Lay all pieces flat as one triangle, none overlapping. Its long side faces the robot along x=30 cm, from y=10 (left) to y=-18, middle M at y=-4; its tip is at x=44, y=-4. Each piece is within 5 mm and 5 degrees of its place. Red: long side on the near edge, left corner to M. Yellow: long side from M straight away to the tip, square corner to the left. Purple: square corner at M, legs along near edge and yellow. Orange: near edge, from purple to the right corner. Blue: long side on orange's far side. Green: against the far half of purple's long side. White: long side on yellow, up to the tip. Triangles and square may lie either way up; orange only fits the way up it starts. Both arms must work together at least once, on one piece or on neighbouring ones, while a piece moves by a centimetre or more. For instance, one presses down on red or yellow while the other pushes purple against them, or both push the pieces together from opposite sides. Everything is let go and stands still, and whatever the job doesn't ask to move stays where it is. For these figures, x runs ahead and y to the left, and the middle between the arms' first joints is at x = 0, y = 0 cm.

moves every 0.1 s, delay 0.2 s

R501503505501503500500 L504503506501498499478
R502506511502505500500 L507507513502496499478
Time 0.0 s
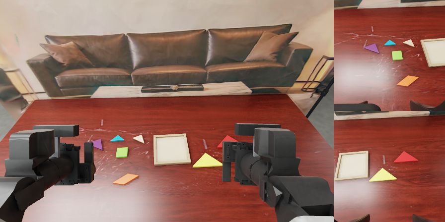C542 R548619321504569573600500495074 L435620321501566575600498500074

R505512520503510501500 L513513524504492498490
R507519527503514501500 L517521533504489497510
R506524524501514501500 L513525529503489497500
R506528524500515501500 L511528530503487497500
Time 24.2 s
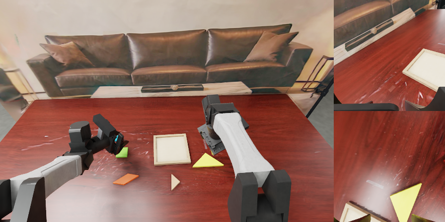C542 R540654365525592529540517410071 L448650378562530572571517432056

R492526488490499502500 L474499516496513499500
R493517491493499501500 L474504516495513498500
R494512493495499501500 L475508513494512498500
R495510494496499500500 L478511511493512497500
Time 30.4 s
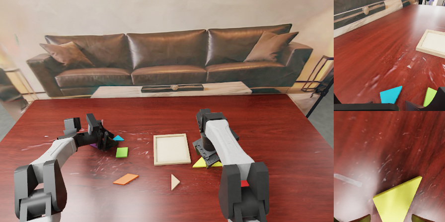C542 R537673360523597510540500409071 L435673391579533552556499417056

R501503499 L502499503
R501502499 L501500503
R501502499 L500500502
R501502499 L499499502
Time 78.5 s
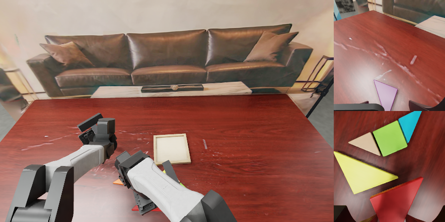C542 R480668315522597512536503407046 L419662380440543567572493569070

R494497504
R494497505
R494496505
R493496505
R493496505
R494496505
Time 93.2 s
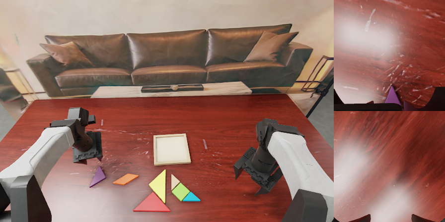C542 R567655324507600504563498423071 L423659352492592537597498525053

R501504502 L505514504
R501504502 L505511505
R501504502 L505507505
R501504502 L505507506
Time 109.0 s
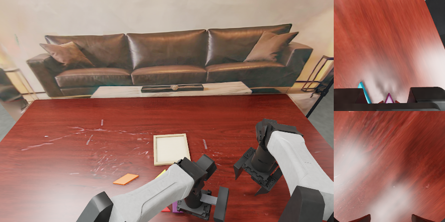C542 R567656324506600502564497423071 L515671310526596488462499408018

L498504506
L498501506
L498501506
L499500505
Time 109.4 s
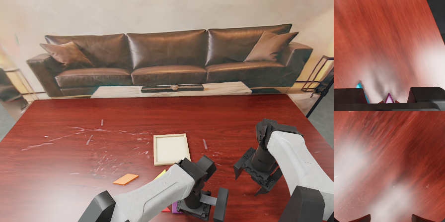C542 R567656324506600502564497423071 L514673310525596487462498408018

L499500505
L499500505
L499500505
L499501505
L499500505
L499501504
L499500503
L499500502
L499500502
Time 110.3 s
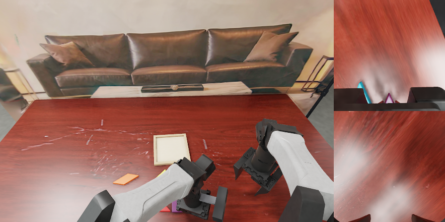C542 R567656324506600502564497423071 L514673311525596488462499408018

L499501502
L499501502
L499501502
L499500502
L499501502
L499501501
L499501501
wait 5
L498501501
L497501501
L497501501
L498501500
hold
hold
hold
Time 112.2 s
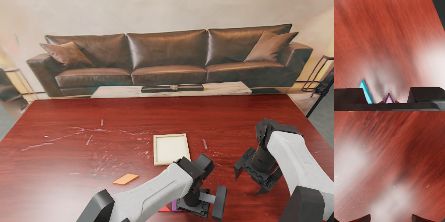C542 R567656324506600502564497423071 L514673312526596489462499407018

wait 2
L499501499500500500517
L499500499499500500517
L500500499500500500515
L500499500
hold
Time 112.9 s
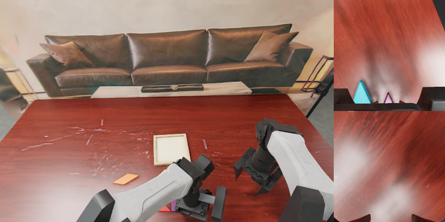C542 R567656324506600502564497423071 L514673312525596488462499408035

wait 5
L502489502502500498500
L503480503503500496500
L504462506507500493500
L505443509510499489500
L493439516511495487500
L481445521510492488500
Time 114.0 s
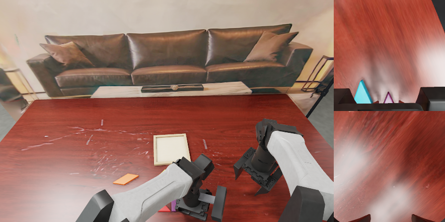C542 R567656324506600502564497423071 L514670312528596490462502408034

L470459523507490490500
L466478523503489492524
L466488521501489493524
L467490519501490492513
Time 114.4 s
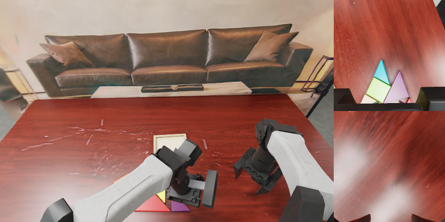C542 R567656324506600502564497423071 L505657320537593503473513405045

L480487514502493493500
L480484515503493492500
L479482518503493492500
L473483520503491491500
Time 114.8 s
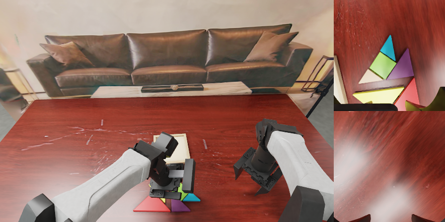C542 R567656324506600502564497423071 L493658326538592506485512402058

L478484516503493493500
L476486516503492493500
L476485517503492493500
L472485519503491492500
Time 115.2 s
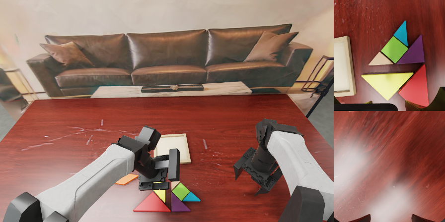C542 R567656324506600502564497423071 L483658332541591510497513401058

L479485516503493493500
L476485518504492494500
L477485518504493494500
L475486520504492493500
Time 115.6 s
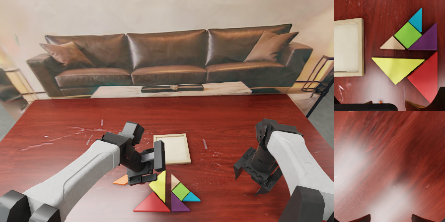C542 R567656324506600502564497423071 L473658337542589515508513401058

L480486517503493494500
L483492516502494495500
L490497514501496495500
L494502513500497496500
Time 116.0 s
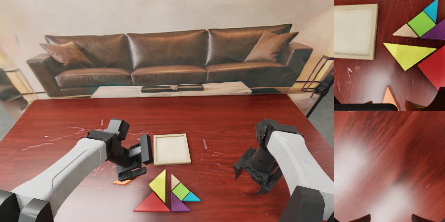C542 R567656324506600502564497423071 L463657341543588520518513403058

L496506512499498496500
L497504510499498497500
L499502508499499497500
L503501507
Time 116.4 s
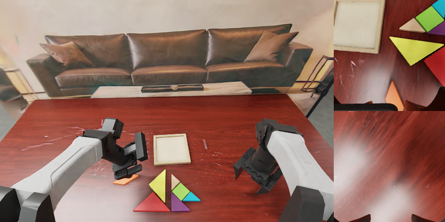C542 R567656324506600502564497423071 L460660343544588519521511403058

L505502505500500497500
L505504504499500498500
L504506503
L504506503498500498500
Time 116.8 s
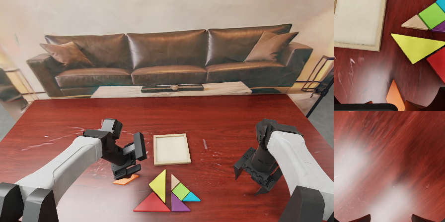C542 R567656324506600502564497423071 L460661344544588519521510403058

L504503503
L504500503
L504498504
L504496504
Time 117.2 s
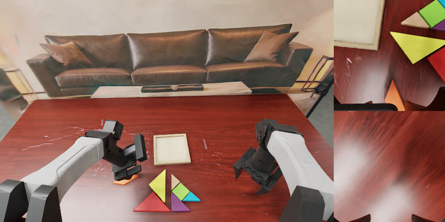C542 R567656324506600502564497423071 L460664343544588517521508403058

L504496504
L504497504
L504496504
L504496504
L504496504
L504496504
L504496504
L504497503
L503498501
hold
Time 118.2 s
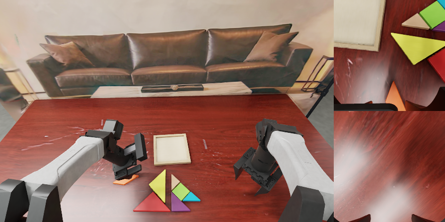C542 R567656324506600502564497423071 L461663344545588517521508403058

hold
hold
L502508499497500500500
L503515497496500500500
L502516497495500500500
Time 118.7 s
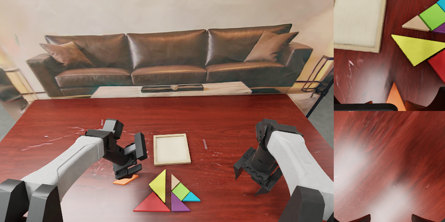C542 R567656324506600502564497423071 L461663344546587517521508403058

L502516495495500500500
L502513495496500500500
L503511496497500501500
L503510496497500501500
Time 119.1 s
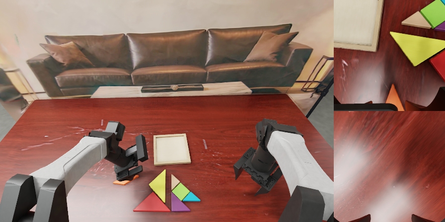C542 R567656324506600502564497423071 L461668344545588513521504402058

L502510496497499501500
L502510497497499501500
L503510497
L503509497498500501500
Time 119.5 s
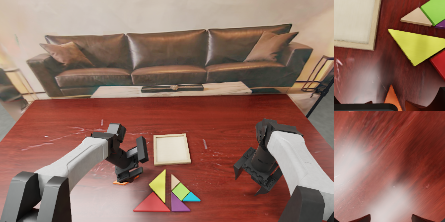C542 R567656324506600502564497423071 L461671343545589511521501402058

L503506498
L502504498
L502503499
L502502499
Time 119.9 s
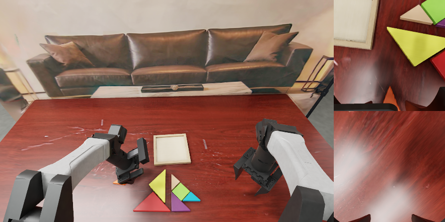C542 R567656324506600502564497423071 L461673343545589509521500402058

L502502499
L502502499
L502502499
L501502499
L501502499
L500502499
L500502499
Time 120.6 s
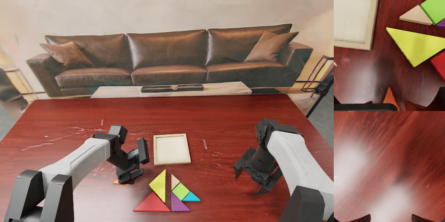C542 R567656324506600502564497423071 L462673343545589510521500402058

L500502499
L500502499
L500502499
L500502499
L500502499
L500502498
L499502498
L499502498
L498502498
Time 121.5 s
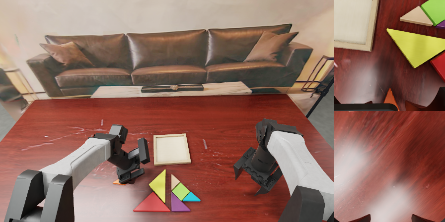C542 R567656324506600502564497423071 L462673343545589510521500402058

L498502498
L498502498
L499502498
L499502498
L499502498
L499502499
L499502499
L499501499
L499501499
L499501499
L499501499
L499501499
L499501499499500500460
L499501499499500500460
L499501499499500500471
L499501499499500500490
L500501499499500500491
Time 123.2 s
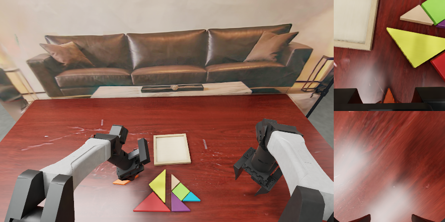C542 R567656324506600502564497423071 L462673343545589510521500402024

L500501499499500500491
L500500499
L500500499
L500500499
L500492500502500499490
L500483502504500499490
L502465505509500498490
L503448507513500497490
L519437501516504496490
L535433495517508496490
L546451486513511496490
L548470482508512497490
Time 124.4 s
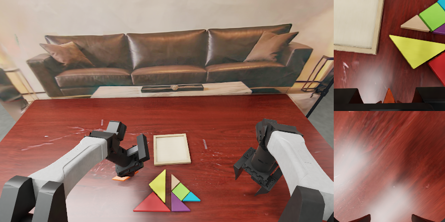C542 R567656324506600502564497423071 L465661343547587518519510402024

L542486481504510498490
L525490488502506499490
L525488490503506498490
L530486489504507498490
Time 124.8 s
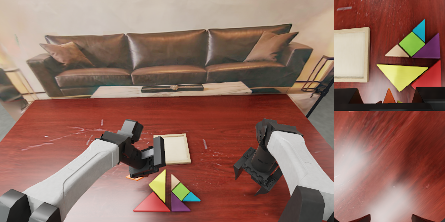C542 R567656324506600502564497423071 L481657337550586514505513401024

L537485486504508498490
L530485489504507498490
L531485490504507497490
L532484491504507497490
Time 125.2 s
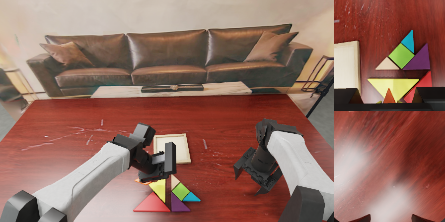C542 R567656324506600502564497423071 L491657331551586509496513401024

L537484489504508497490
L530484494504506497490
L533486492504507497490
L533489491503507498490
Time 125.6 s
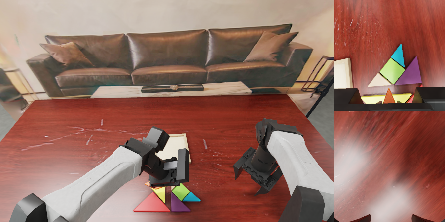C542 R567656324506600502564497423071 L501655327552585506488514402024

L538491489502508498490
L530492493502506498490
L531492490501507499490
L531492488501508499490
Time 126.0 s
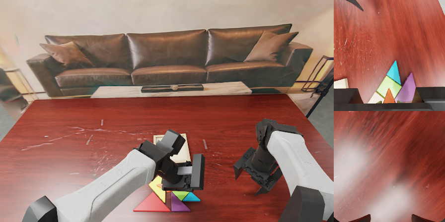C542 R567656324506600502564497423071 L511654323554584502479516403024

L538491487501509499490
L528492489501507499490
L529496486500507500490
L529499485499507501490
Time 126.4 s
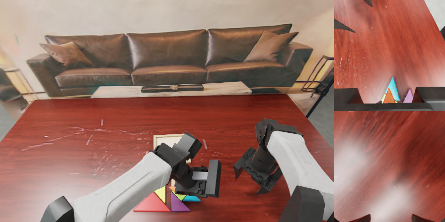C542 R567656324506600502564497423071 L522654319554584498471516406024

L533501486498508501490
L523500490499506501490
L513507491498504502490
L503511494497502503490
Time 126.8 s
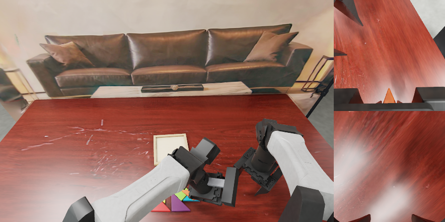C542 R567656324506600502564497423071 L532656315553585493463515408024

L501515498496501503490
L502514499497501503490
L502509500498501502490
L502503500
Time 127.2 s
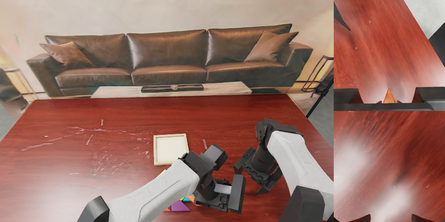C542 R567656324506600502564497423071 L533662312549587488461509408024

L501500502500501500490
L501500502500500500490
L501503502499500500490
L501504502499500501490
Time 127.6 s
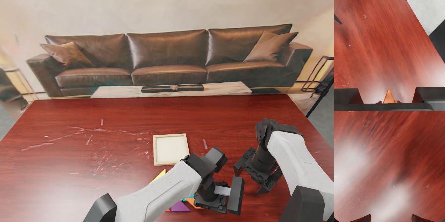C542 R567656324506600502564497423071 L533664312547587487461507408024

L501503502
L501499502
L502495502
L502494502
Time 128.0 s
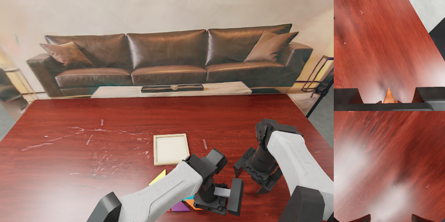C542 R567656324506600502564497423071 L532668312545588485461505408024

L502494503
L502494503
L502494502
L502494502
L502494502
L502494503
L502494503
L502494503
L501495502
L501495502
L501496501
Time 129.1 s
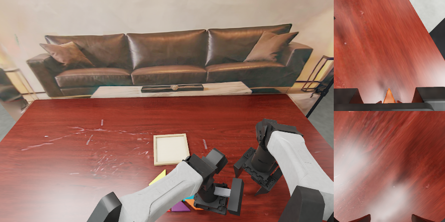C542 R567656324506600502564497423071 L532667312546588485461505408024

L501496501
L501496501
L501496502
L501496502
L501496502
L500496501
L500497501
L500497501
L500497501
L500497501
L500497501
L498502501499501500490
L497506501499500501490
L497507500
L497510500498501502490
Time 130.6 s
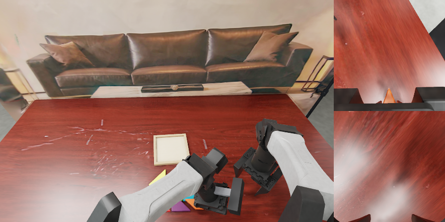C542 R567656324506600502564497423071 L533667312546588485461505408024

L495512500497501503490
L494514500497501503490
L494511500498501502490
L494510500498501502490
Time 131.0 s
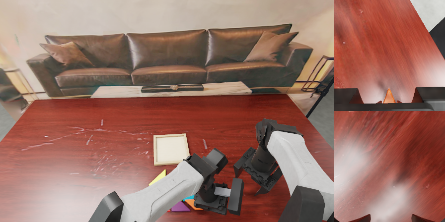C542 R567656324506600502564497423071 L532669312544588484461503408024

L494510500
L494511500
L495510500
L495510499
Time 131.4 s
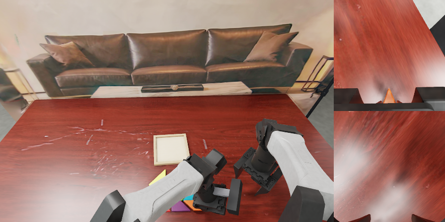C542 R567656324506600502564497423071 L531670312543589483461502408024

L496510499
L496510499
L496509499
L496509499
L496509499
L496509499
L496509499
L496509499
L496509499
L496508498
L498506498
L501503499
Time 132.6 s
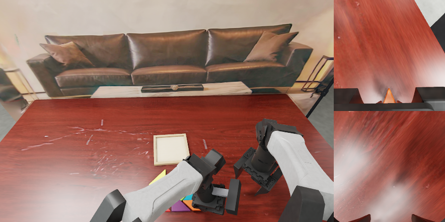C542 R567656324506600502564497423071 L530672312542589482460500408024

L503500500
L503499500
L503499500
L503499501
L503499501
L503499500
L503499501
L503498501
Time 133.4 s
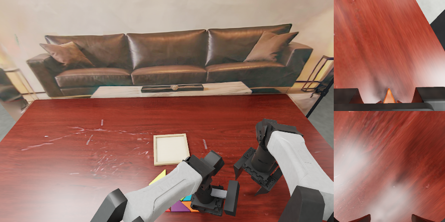C542 R567656324506600502564497423071 L529673312541589482460499408024

L503498501
L503498500
L503498500
L503498500
L503498500
L503498501
L503498501
L503498500
L503498500
L503498500
L502498500
L502498500
L502498500
L503498499
L504499499
L503499499
L503499499
L502499499
L502499498
L502499498
L502499498
L502498498
L502498499
L502498499
L502498498
L502498498
L502498498
L502498499
L502498499
L502498499
L502498499
L502498499
L502498499
L501498500
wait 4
L501498500
hold
L501499500501500500527
L501499500501500500527
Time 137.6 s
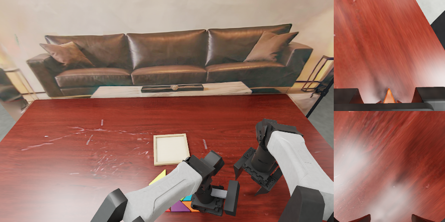C542 R567656324506600502564497423071 L530673312542589482460500408024

L500499501501500500521
hold
hold
hold
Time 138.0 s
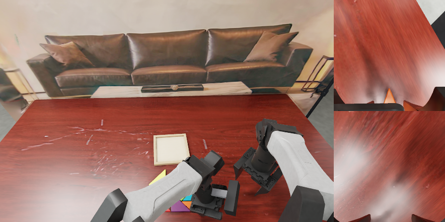C542 R567656324506600502564497423071 L530673312542589482460500408051

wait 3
L501489501502500499500
L502480503503500497500
L503465504506500494500
L505451506508499492500
L505446506509499491500
L501445509509492491500
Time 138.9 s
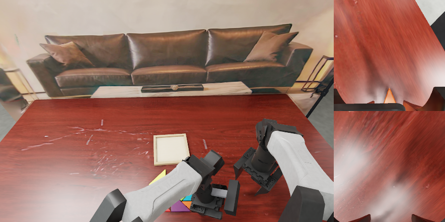C542 R567656324506600502564497423071 L530669312544588484460503408050

L496450511507486493500
L489467512504479497486
L486481513501475499486
L483492514498472501500
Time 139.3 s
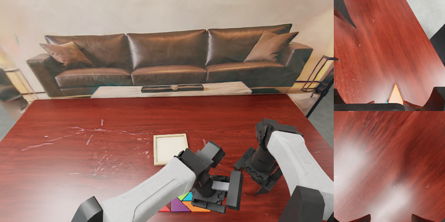C542 R567656324506600502564497423071 L531654314552585494468513406041

L481496516497470502506
L481494517497469501500
L482492516498469501500
L482490515497469500500
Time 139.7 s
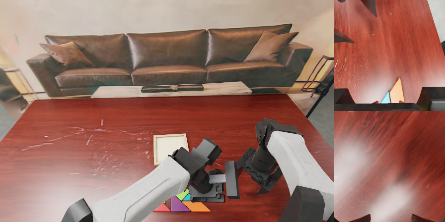C542 R567656324506600502564497423071 L526655317550587504492509401036

L482488515498469500500
L482488515497469500500
L481488515497469500500
L482488515497470500500
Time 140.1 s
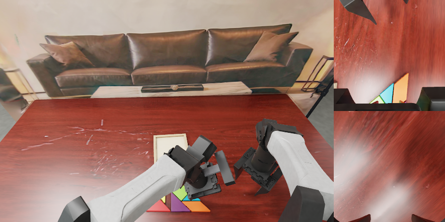C542 R567656324506600502564497423071 L521655321545588513520505402036

L482488514497470499500
L482488514497470499500
L482488514496470499500
L482488514496470500500
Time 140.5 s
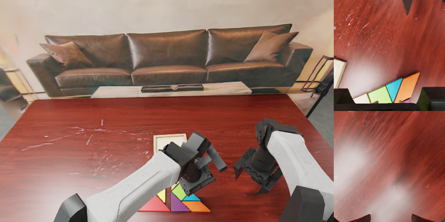C542 R567656324506600502564497423071 L516656324539590521545501411036

L482488513495470500500
L482492512494470500500
L480498510492470501500
L479503509491470501500
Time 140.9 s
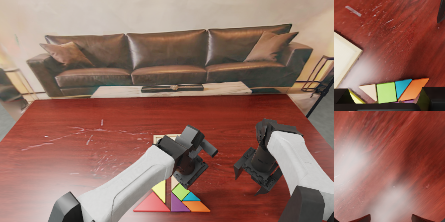C542 R567656324506600502564497423071 L512652328535589528567497426036

L479506509491470501500
L479508508490470501500
L480507508490470501500
L481505509491470500500
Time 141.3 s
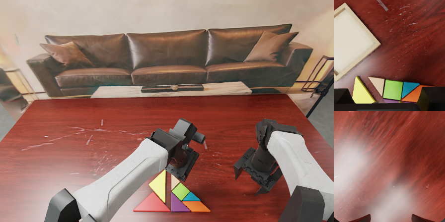C542 R567656324506600502564497423071 L506651331527591531585492448036

L481504509491471500500
L481504508491471500500
L481504509491471499500
R492500500501501500460 L481505508491471499500
